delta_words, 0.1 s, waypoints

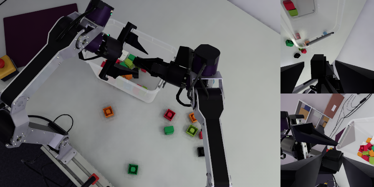R 12 678 354, -81 31 51, 49 83 27, 38. L -2 681 357, 73 68 -3, 50 -51 70, 58. Camera 970, 0 93 36, 100 0 0

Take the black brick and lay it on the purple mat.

R right 0 tipaway 0 close 38 L right 4 down 3 near 1 tipaway 0 close 58
